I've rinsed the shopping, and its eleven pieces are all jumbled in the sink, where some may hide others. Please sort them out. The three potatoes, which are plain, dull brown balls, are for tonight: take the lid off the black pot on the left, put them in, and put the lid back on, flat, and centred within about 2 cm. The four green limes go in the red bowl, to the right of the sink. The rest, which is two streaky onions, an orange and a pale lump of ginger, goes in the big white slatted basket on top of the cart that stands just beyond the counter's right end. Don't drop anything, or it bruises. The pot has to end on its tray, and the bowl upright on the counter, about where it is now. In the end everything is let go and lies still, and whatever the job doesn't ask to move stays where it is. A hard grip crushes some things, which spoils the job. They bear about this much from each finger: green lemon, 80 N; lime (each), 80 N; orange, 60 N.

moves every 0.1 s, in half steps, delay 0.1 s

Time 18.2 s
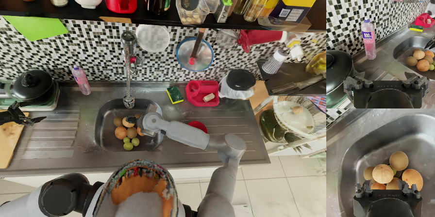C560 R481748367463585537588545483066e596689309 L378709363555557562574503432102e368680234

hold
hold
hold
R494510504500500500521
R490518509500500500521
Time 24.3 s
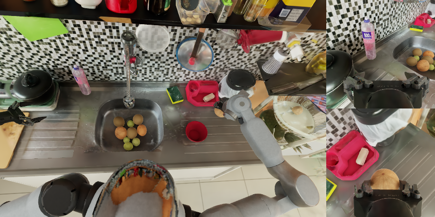C560 R609718377517590540577513438070e636665265 L378709363555557562574503432102e368680234

R637462485502518494490e514476455
R635462485504516494490e512476459
R637468481502516496490
R639474477502516496490
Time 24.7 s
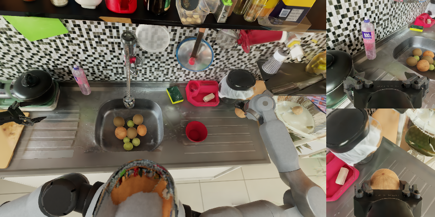C560 R636712374525589538571510430070e639662257 L378709363555557562574503432102e368680234

R637472481506516496490
R637470483508514496490
R638468491510514495490
R640464499514514497490
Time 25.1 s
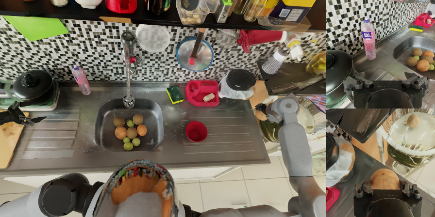C560 R663708370532587538565509424070e640661251 L378709363555557562574503432102e368680234

R637470515520512497490
R637474525522510497490
R628494533520508497490e499470514
R632506531518508495490
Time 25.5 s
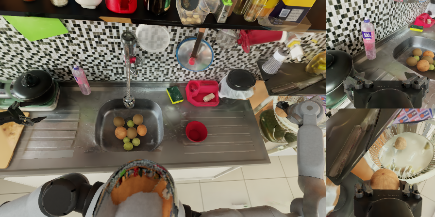C560 R690703375536580548560519422070e640659251 L378709363555557562574503432102e368680234

R608516528516506497490
R591520521514504497490
R563520515510502497490
R544516508508504498490
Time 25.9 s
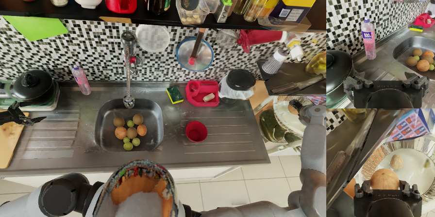C560 R710705381539573556559526424070e639658256 L378709363555557562574503432102e368680234

R522506505
R506504502
hold
hold
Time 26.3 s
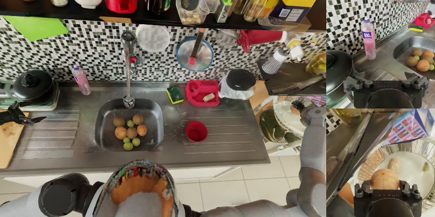C560 R714706381541571557558528424070e639658258 L378709363555557562574503432102e368680234

hold
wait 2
R500508508
R499518516
R497536522
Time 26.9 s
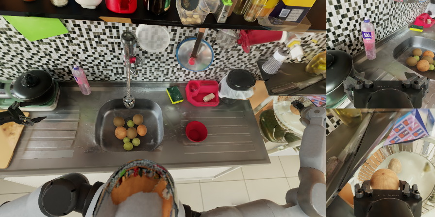C560 R714707383541571557559528424070e638659259 L378709363555557562574503432102e368680234

R499552522
R501560510
R502558500
R502548496
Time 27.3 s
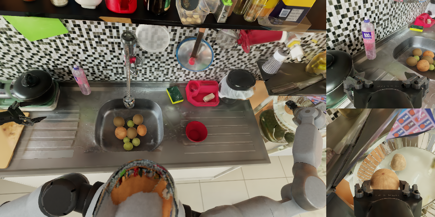C560 R713716387541571558559528424070e637661263 L378709363555557562574503432102e368680234

R502540498e498500506
R500530500e498496506
R502522496
R502508498
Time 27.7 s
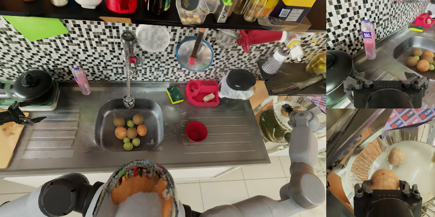C560 R713724386541571557559528424070e637662264 L378709363555557562574503432102e368680234

R500504498
hold
hold
hold
R502502498500500500514 L500500500500500500460
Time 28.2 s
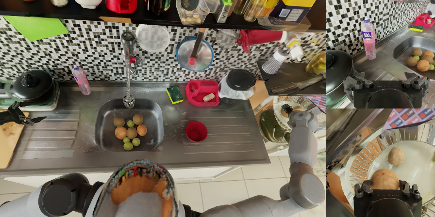C560 R713724386541571557559528424070e637662264 L378709363555557562574503432102e368680234

R500502500500500500513 L500500500500500500460
R500500500500500500512 L500500500500500500468
L500500500500500500487
hold
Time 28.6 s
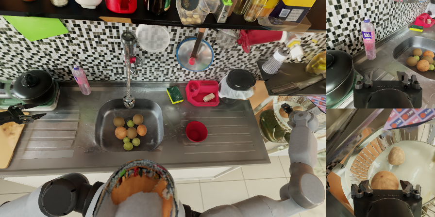C560 R713724386541571557559528424081e637662264 L378709363555557562574503432063e368680234

hold
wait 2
R500492496 L492496508500494500500
R497482490 L483492517500490500500
R499460484 L470480534502482498500e494476498
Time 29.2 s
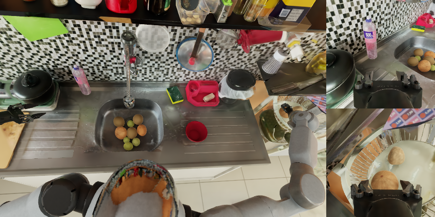C560 R713724386541571557559527424082e637662263 L377708364553557563575502434061e368680234

R499446482 L456474546504474498500e492472500
R495428476 L437470559502464500500
R491418472 L428462570502458498500
R484420471 L426454576504456498500
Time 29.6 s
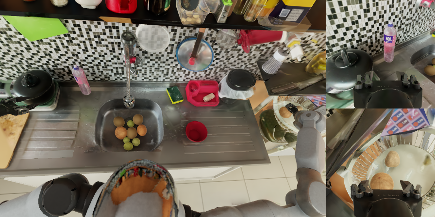C560 R713714380541572556558526423082e639659257 L366703374538555574588502453061e366677235

R476432471 L424454574504456498500e487484529
R477452477 L437460563504464498500e483450519
R481464485 L444472549500470500500
R490478495 L458484530498478500500
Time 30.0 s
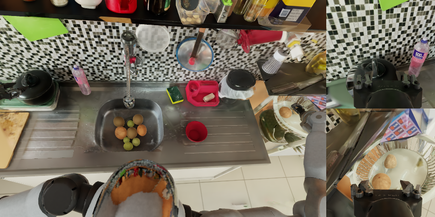C560 R710704374541572556558527423082e640656248 L351694388516552584598501481061e364673240

R496486500e500484494 L473488521500486500500e492462506
R498490502e500484498 L485496511500492502500
R502496498 L494500504
hold
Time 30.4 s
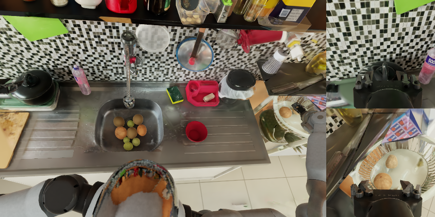C560 R708702374541571557559528424082e640655247 L346692392508552585599501490061e363667241

hold
R502496502
R502496502
hold
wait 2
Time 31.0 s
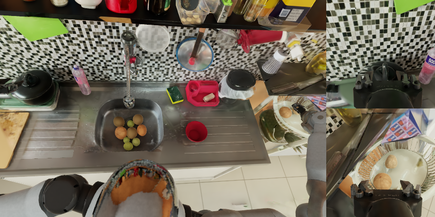C560 R709702374541571557559528424082e640654246 L346692392508553585599502490061e363667241

hold
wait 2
L502506508500500500484
L505512518500502500484
L510524534500502498489e491470524
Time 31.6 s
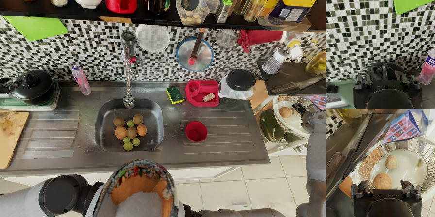C560 R709702374541571557559528424082e640654246 L346693393508552585599502490053e362667242

L506532544e490466533
L502538544
L500536542
L498530536
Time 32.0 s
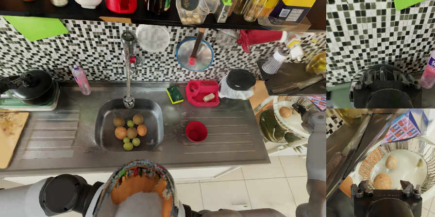C560 R709702374541571557559528424082e640654247 L349698403509552585599501489046e361663249

L498524530
L497516522
L497514518
L496508508
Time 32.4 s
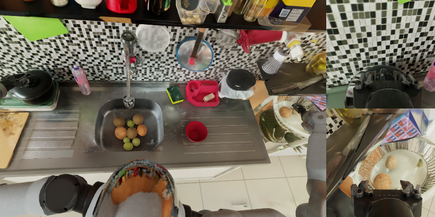C560 R709702374541571557559528424082e640654247 L349702408509552585599501489046e360662254

L496504502
L496500498
L496500498
L496500498
L496500498
L496500498
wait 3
L498502500498500500460
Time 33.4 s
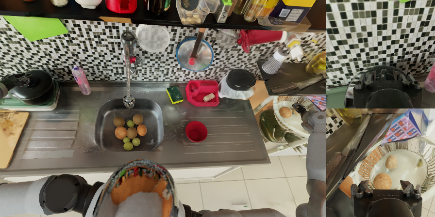C560 R709702374541571557559528424082e640654247 L349703409509552585599501489046e360662255

L500502500498502500460
L502498502500502500467
L502498502500500500485
L502500502500500500485
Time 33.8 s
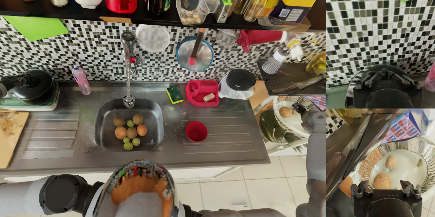C560 R709702374541571557559528424082e640654247 L348703409509553584599501489017e360662255

L504500502500502500485
L504498502
hold
hold
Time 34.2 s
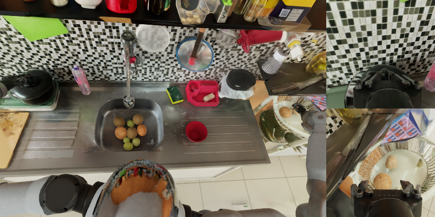C560 R709702374541571557559528424082e640654247 L349703409509553584599501488017e360662256

hold
L498490500
L500482500
L500468500
L502458500
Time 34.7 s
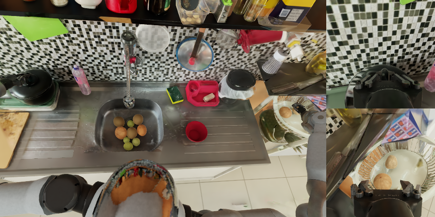C560 R709702374541571557559528424082e640654247 L349701409509553584599501489017e360662255

L513460479502502500490
L524468457502506500490
L533476432500510500490
L540476426500510500490e514484429
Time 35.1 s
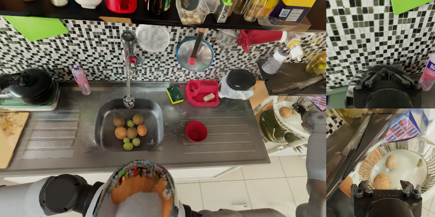C560 R709702374541571557559528424082e640654247 L351694403511553584599501486017e361662250

L552486413500512500490e520482417
L559492405502516502490
L563502401502516502490
L565508401500514500490
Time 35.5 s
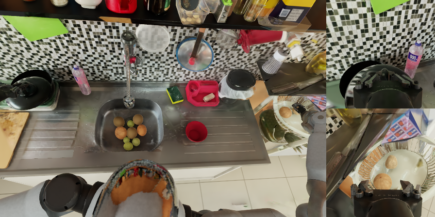C560 R709702374541571557559528424082e640654247 L360692385519552583597501477017e365660233

L565522406500514500490
L562534413500514500490
L556550425498512500490
L551558435500510500490
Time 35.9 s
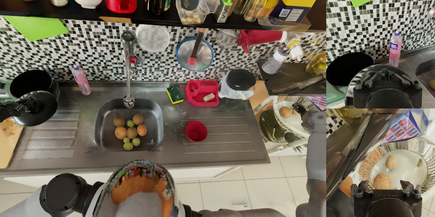C560 R709702374541571557559528424082e640654247 L372697366526553581595502469017e373661217

L543566448500510498490
L538568456500508498490
L530568468500506500490
L527568473500506498490e519538483
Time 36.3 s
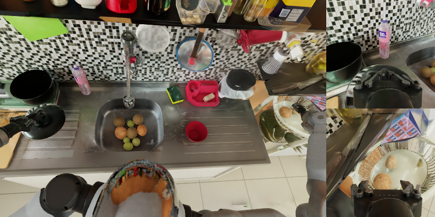C560 R709702374541571557559528424082e640654247 L379710356530553579593502463017e379662209

L521562481e515544489
L515556485500502498490
L511552489
L508550494
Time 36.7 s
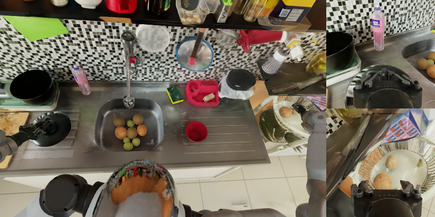C560 R709702374541571557559528424082e640654247 L383723352533553578592502460017e382668206

L502546498
L498542500
L500534500
L502528500
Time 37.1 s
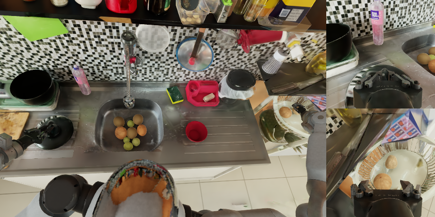C560 R709702374541571557559528424082e640654247 L383732351533553578592501460017e382670207

L502522502e500518504
L500516502e500518504
L500508502
hold
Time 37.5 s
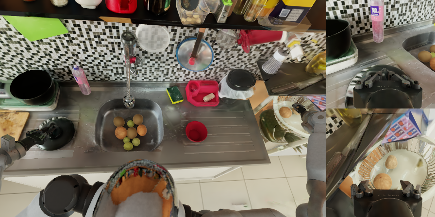C560 R709702374541571557559528424082e640654247 L383736352533553578592501461017e382673207

hold
hold
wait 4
R500500500500500500511 L500500500500502500525
R500500500500500500511 L500500500500502500525
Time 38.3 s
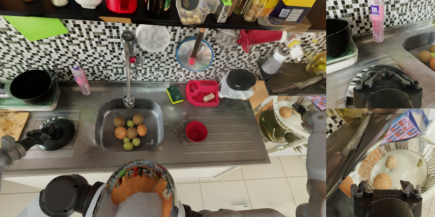C560 R709702374541571557559528424083e640654247 L384736352533553578592501460018e382673207

R500500500500500500508 L500500500500500500521
L500500498500500500507
hold
hold
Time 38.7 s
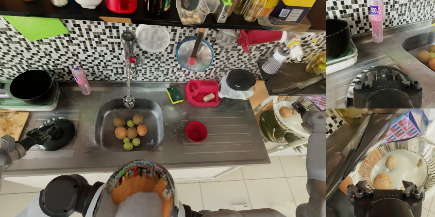C560 R709702374541571557559528424092e640654247 L384736352534553578592501460040e382673207

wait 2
R486504503498498500500 L498494494
R472508503496494500500 L495486488
R446516509492490498500 L491474480
R430524508488488499500 L489464475
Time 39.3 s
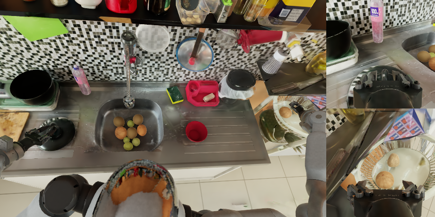C560 R705703375540572557561526425092e640654246 L383734350534552578592501460040e383672206

R402530509486480499500 L486456465
R386534508484476499500 L488450457
R374538509484474499500 L496456454
R370538509484472497500 L502464456e540500464
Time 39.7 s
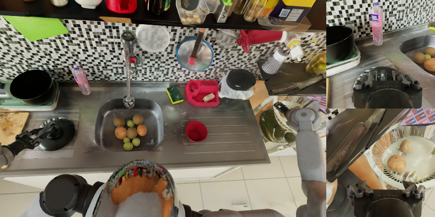C560 R685709377533577554570518431092e640655246 L380724343534552578592501460040e388668200

R366542509486470497500 L506474466e535512472
R366542511488468499500 L505480478
R366544509490464501500 L505492490
R366542509492462500500 L504498496
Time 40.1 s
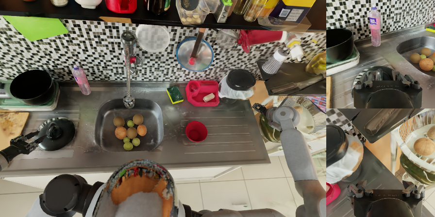C560 R659716379523581553584512447092e640654246 L381720336533552578592501460040e394668196

R368538507492462500500
R366534509494460500500 Le504516500
R368530507496456502500 Le504518500
R368530503494456504500e490456531
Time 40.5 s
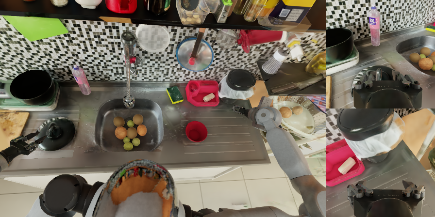C560 R631723381506583555595511472092e639649250 L381720336533553578592501460040e394669195

R372526501494456502500
R370524501496454502500
R370524497496454504500
R370522495496454504500
